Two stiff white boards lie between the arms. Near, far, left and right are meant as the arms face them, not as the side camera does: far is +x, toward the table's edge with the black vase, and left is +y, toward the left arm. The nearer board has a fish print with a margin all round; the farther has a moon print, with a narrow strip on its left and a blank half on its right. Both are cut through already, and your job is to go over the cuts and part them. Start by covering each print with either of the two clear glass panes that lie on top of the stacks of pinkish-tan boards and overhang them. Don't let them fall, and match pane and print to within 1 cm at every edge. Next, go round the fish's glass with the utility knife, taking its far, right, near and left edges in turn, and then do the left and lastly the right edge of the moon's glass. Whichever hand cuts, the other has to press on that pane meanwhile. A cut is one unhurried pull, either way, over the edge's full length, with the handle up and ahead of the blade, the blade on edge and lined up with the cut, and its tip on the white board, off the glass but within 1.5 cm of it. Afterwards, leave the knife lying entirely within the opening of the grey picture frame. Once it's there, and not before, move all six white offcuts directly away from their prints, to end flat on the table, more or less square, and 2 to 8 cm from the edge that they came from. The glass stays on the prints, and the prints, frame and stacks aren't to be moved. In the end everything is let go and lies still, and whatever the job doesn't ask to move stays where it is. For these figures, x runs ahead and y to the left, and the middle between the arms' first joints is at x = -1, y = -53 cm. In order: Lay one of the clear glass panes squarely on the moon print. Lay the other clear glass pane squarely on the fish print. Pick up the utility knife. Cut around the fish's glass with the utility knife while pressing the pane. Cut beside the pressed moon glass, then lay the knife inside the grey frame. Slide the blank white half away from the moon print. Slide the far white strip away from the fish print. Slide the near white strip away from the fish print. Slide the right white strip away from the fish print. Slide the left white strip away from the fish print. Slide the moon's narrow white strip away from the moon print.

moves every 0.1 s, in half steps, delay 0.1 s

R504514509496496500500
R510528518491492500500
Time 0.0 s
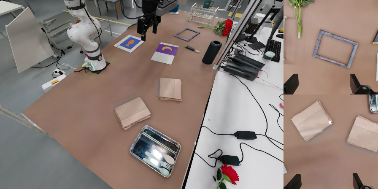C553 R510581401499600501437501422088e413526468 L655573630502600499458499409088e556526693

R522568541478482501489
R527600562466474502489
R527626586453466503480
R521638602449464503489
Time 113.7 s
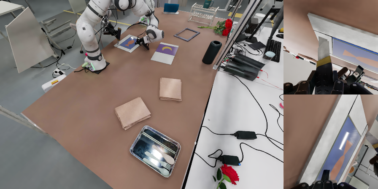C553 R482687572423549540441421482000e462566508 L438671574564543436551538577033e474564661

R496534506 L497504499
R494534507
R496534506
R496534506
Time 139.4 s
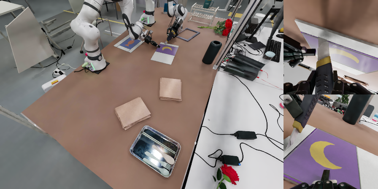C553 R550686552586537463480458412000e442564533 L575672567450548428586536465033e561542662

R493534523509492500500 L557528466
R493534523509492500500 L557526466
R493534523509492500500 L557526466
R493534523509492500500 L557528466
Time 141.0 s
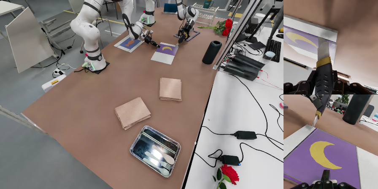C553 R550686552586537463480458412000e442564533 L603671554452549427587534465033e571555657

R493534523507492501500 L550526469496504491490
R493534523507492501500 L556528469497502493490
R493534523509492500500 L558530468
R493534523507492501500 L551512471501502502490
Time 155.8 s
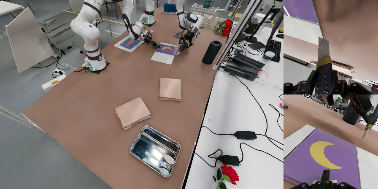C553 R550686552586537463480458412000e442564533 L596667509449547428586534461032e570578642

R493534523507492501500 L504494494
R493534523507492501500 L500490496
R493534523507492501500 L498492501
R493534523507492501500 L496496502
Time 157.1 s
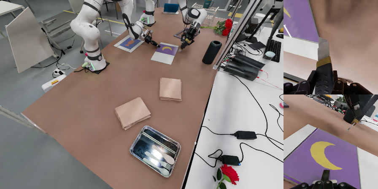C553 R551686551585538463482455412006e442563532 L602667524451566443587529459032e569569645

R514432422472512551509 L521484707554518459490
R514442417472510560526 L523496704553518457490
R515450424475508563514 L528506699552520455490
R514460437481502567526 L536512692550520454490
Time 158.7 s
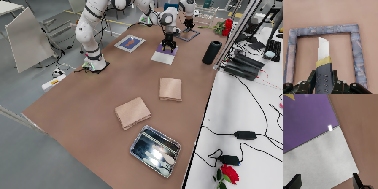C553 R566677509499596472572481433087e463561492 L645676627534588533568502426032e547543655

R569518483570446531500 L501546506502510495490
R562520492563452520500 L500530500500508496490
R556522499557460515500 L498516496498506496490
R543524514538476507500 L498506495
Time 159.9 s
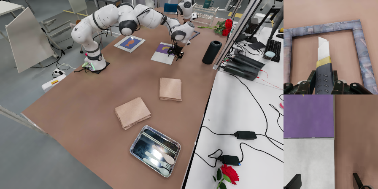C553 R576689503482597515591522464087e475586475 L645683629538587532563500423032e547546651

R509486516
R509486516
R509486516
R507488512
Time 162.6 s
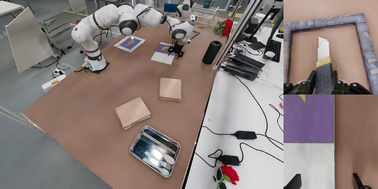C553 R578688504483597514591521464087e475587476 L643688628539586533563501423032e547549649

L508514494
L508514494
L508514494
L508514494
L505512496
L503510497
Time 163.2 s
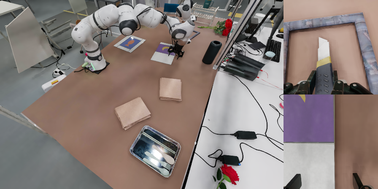C553 R578688504483597514591521464087e475587476 L644688628539586532564500423032e547549648

L499506498
L497506499
L496506502
L496506502
L496506502501500502528
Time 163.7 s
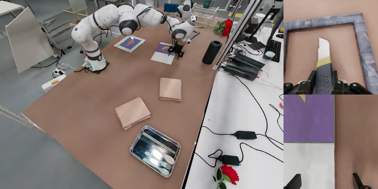C553 R578688504483597514591521464087e475587476 L645689627539586532564500424032e548550648

L496506502501500502528
L496506502501500502528
L496504502501500502520
L498500501501500502507
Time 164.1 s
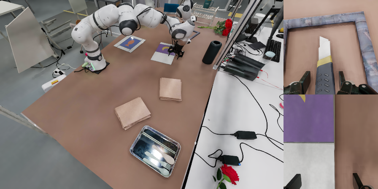C553 R578688504483597514591521464087e475587476 L645690628538586533565500424056e548550648

L500494500
L500492500
L498492501
L497494503
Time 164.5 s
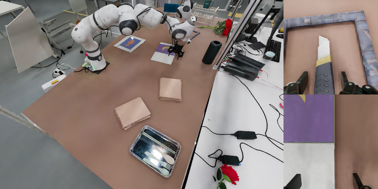C553 R578688504483597514591521464087e475587476 L645690627538586533565500424060e548551647

L497494503
L496494502
L495494502
L495484502
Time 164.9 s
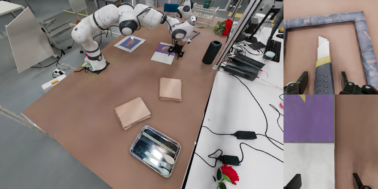C553 R578688504483597514591521464087e475587476 L645690627538586533565500424060e548551647

L495474502
L494450501501502502500
L490428498
L460428474507522506500
L428436451510540509500
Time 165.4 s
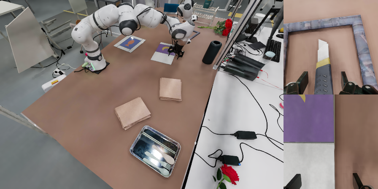C553 R578688504483597514591521464087e475587476 L645685626537587532564501423060e547548650

L386462419515564513507
L359482402521578517507
L344496392521588519511
L342500388523592518500
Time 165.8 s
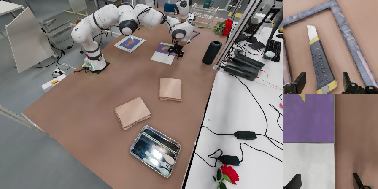C553 R577688504483597514591521464087e475587476 L631680613539588526537510408066e542542654

L349500389523594518508
L353498389522594516500
L361494386522596515508
L366490382523596512500
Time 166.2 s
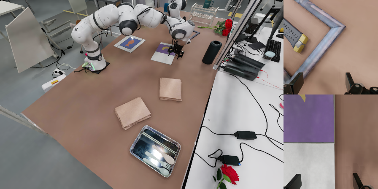C553 R577688504483597514591521464087e475587476 L607682593539591515489521403074e536541655

L370490378522596510508
L371492375522596510500
L374496372519596509507
L380502369518596507500
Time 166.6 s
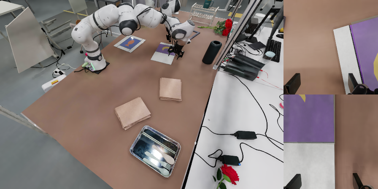C553 R577688504483597514591521464087e475587476 L584680574535593505442526423083e533541654

L382510366516594506505
L385520361516594506500
L382528355515594504500
L381532351513594505500
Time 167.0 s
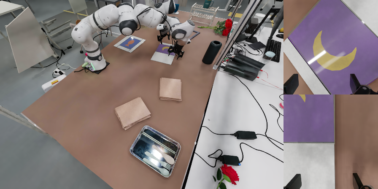C553 R577688504483597514591521464087e475587476 L563678555529596496411526463088e532544651

L379538348513594505500
L378540346511594504500
L395546360508582503500
L411550375506570504500
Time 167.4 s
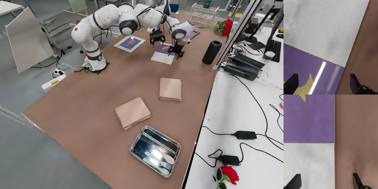C553 R577688504483597514591521464087e475587476 L543679535521597489403522512088e533552643

R500502500 L446556412503546501500
R500504500 L475560443502526499500
R500510500 L495558469501510497500
R500514500 L503554481500504496500
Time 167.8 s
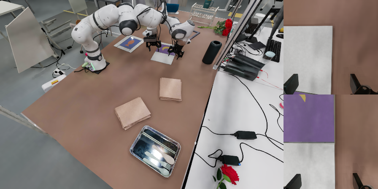C553 R577688504483597514591521464087e475587476 L534684523515598486408519535088e533563637

R502518499 L503544486
R504520498 L501536488
R506516499 L501528488
R508512499 L500524489
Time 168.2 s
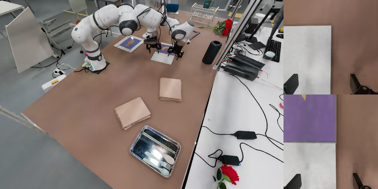C553 R576689505482597514591522465087e476587476 L534688523515598487408518536088e533566635

R508508499 L500520489
R508506499 L500520489
R508506499 L500520489
R508506499 L500520489
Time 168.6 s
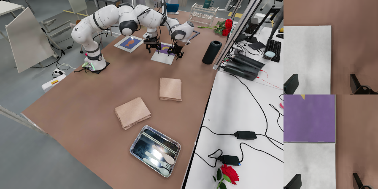C553 R577690505482597514591522465087e476587476 L534689523515598487409519536088e533566635

R505506498 L498518490
R505504498 L496514491
R505502498 L497508493
R504500498 L499502494
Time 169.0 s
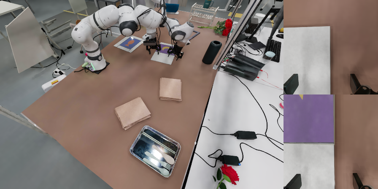C553 R577691505482597514591521465087e476588476 L534691522517598487409520537088e533568634

R504498498
R504498498 L502496499
L501496502
L500498504
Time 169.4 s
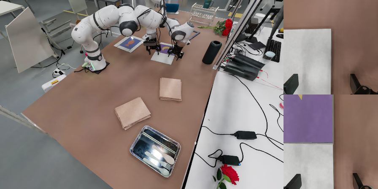C553 R577691504483598514591521464087e476588476 L534691521516598486409521536088e534569633

L498498505
L498498505
L500498504
L500498504
L500498504
L500498504
L500498504
L500498504
L500498504
L500498504
L502498504
L502498504
L501496502
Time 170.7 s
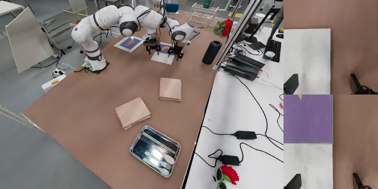C553 R577691504483597514591521464087e476588476 L534691521516598486409520536088e534569633

L501496502
L501496502
hold
hold
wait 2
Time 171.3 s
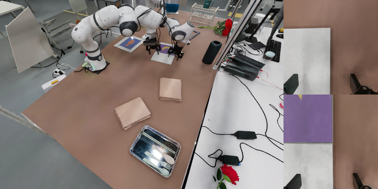C553 R577691504483597514591521464087e476588476 L534691521516598486409520536088e534568634

hold
L501498497
L500496496500498500500
L500496496
L500496496
R500500500500500500460 L501498497500498500460
R500500500500500500460 L501498497500498500460
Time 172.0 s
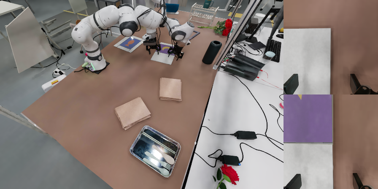C553 R577691504483597514591521464087e476588476 L534691521516598486409520536088e534568634

R500500500500500500460 L501500497500498500460
R498502501500500500460 L501500497500500500460
R495506502501500502462 L502504499502500499464
R493506503501500502470 L500504500502500499471
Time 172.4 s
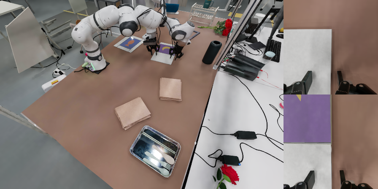C553 R578690504483598514591521464040e476588476 L534690521516598485409521535041e534568634

R493508503501500502484 L500504500502500499484
R495506502
R493506503 L504504498
R493506503 L504504498
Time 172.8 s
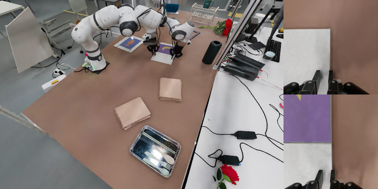C553 R578690504483598514591521464017e476588476 L533690521516598486409521535018e534568634

R493506503 L504504498
R493506503 L504504498
R493506503 L503504497
R493506503 L503504497
R495506502 L503504497
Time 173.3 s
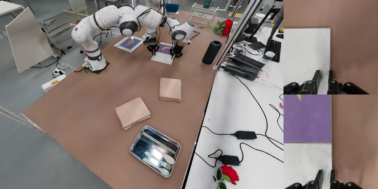C553 R578690504483598514591521464017e476588476 L534690521517598486409521535018e533568634

R495506502 L503504497
R493506503 L503504497
R495506502 L503504497
R493506503 L503504497
R493506503 L503504497
R495506502 L503504497
R495506502 L503504497
R495506502 L503504497
R491508504 L505504496
R490508507 L509504496
R485510511502498505500 L522506495497498499500
R479514518503496507500 L533508495
R476514515503494507500 L535510489
R473512514504494509500 L537512484497496497500
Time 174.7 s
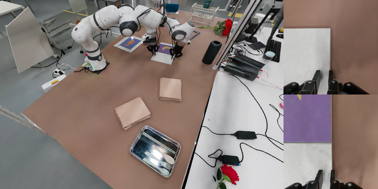C553 R578690504483598514591521465018e476588476 L534690521517598487409521535018e533568634

R471512508504496509500 L533514477
R469510505502496510500 L531516471
R469510503502498510500 L530516469
R469510503502498510500 L529516467
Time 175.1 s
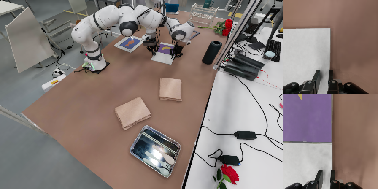C553 R578690504483598514592520466018e476588476 L533690521517598487409521535018e533569633

R468510501502498510500 L529516467
R467510499502498510500 L528514470
R465510500502498510500 L529514472
R464510498502498510500 L527514473
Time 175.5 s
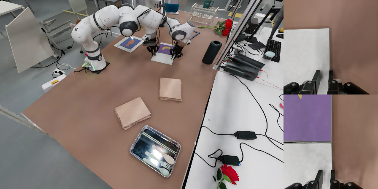C553 R578690503483598514592520466018e476588476 L533690519518598488409521535018e533571633

R463508496502498510500 L527514471
R462506497502498510500 L527512471
R461500495502498510500 L526506474
R457494492502498510500 L525500476
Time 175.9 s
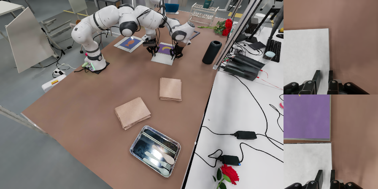C553 R578690502483598514592520466018e476588475 L533690517518597487409522534018e532572632

R452492484502498510500 L520496471
R448488475502498510500 L517492464
R444488466502498510500 L511488456
R439486461501498508500 L507484447
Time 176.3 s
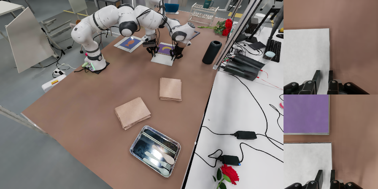C553 R578690499483598514592521466018e475587474 L532690515518597486408522534018e532575631

R444486468501498508500 L505486456
R453486477501498506500 L503488466499502503500
R466482482502498504500 L496492480
R478480485500500500500 L486494489500504504500
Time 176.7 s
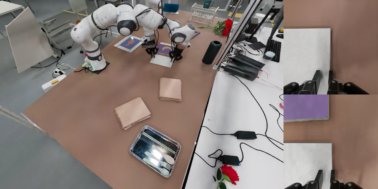C553 R575690493482597514591522466018e474584470 L530690510519597486409523534018e530580629

R486476489500500500514 L485492496500504504514
R493474488499500498514 L481490497502504505514
R496474491499500498527 L482488499502502505527
R501474488501500497516 L478488501501502506515
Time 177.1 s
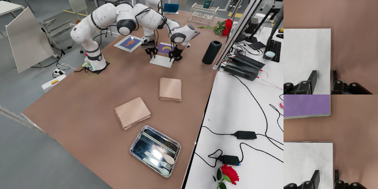C553 R574690493482597514591522466031e474583469 L530690509519597486409523534032e530581629

R501460488501500497513 L475478502501504506513
R500448489 L474466505501504506500
R463442510499480494506 L466456541506530508507
R423436529500460491506 L458448579510556509507
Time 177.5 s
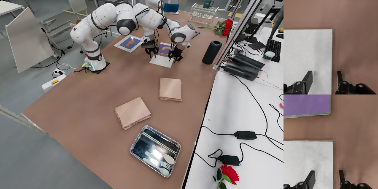C553 R574689492482597514592522466045e473581469 L530688509519597486409523535046e530580629

R376444550499440487514 L450452626516580511515
R340452559497430484508 L449458662518594512509
R315460561495426483515 L449466688516604511518
R304468557495426483508e385332507 L449472703512608508510
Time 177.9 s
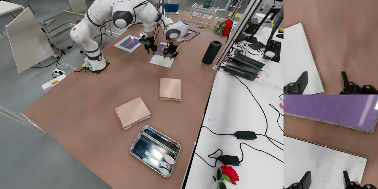C553 R561686502482598511598518494059e467568468 L525686520510599489428515567061e535568634

R302472552494428481515e382348514 L447478713510610507519
R308476549495432478509 L445482718506610504510
R314476549497436477515 L445484723503610503516
R318476549497438477508 L445484725501610502507
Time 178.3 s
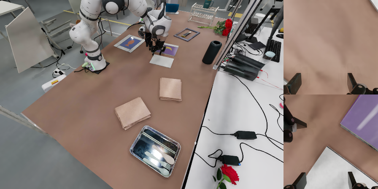C553 R533686515486599506595512530074e456551470 L518686545501600493472507596080e543553644

R326476546499440477512 L447482728498610501507
R330476546499444477505 L450480729495610498500
R335474546500446476506 L459482712492598497500
R338474544500448474500 L467486694491586495500
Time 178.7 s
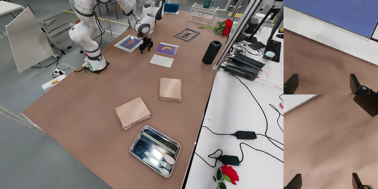C553 R506687528491599506582504557086e444539474 L510687572494600495526506596088e547543655

R342474543500448474500 L482496639493558494500
R346476541499450472500 L491506589493534494500
R377484528498460475500 L496512550494518496500
R409492516499470477500 L496516530495510498500
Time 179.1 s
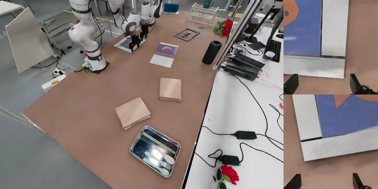C553 R479686539496600508563496577088e433532480 L507689590494600495551507585088e547537662

R460502498496482482500 L491514524495506498500
R495508493498490486500 L484512522
R517512495499498487500 L479508522
R524514500501502488500 L477502521
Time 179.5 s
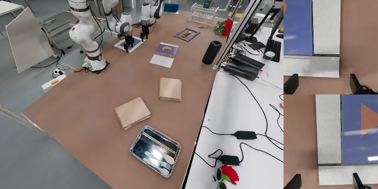C553 R468689540501600506554494584088e427530485 L509691591497600495554506584088e546538661

R519512509503504492500 L478500519
R514510516505504496500 L479498518
R515504520505504498500 L479498518
R519498522505504498500 L482498519
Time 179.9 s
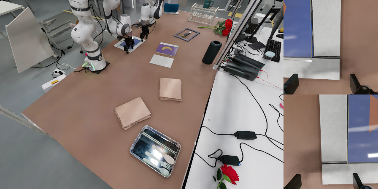C553 R469691538503600505553494584088e429531487 L508692591497600494554507584088e546538660

R522494521505504496500 L489498516
R522494521505504496500 L496496511
R521494519505504496500 L502494504
R520494520505502496500 L504494500
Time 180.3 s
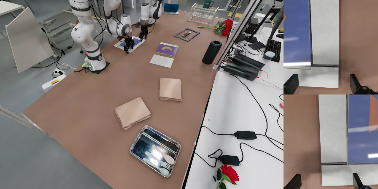C553 R469692538503600505554494584088e430531487 L506692593495600494555508583088e546538660

R516494517505502496500 L505494498
R510496513 L505494498
R505498507 L506494499
L506494499
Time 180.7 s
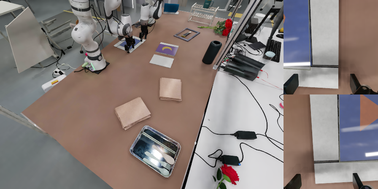C553 R471691540505600507554492583088e431532487 L506692593495600494555508583088e546538660

L504494500
L503496501
L503498503
hold
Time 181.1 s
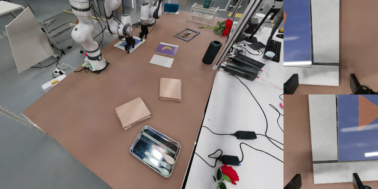C553 R471691540505600507554491583088e431532487 L507691593495600493555509583088e545537661

hold
hold
hold
hold
R499500498500500500460 L500500500501500502460
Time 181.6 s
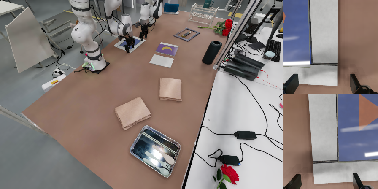C553 R471691540505600507554491583088e431532487 L507691593496600493555508583088e545537661

R499500498500500500460 L500500500501500502460
R499500498500500500460 L500500500501500502460
R499500498500500500474 L498500501501500502475
R499500498500500500490 L496502502500500500491
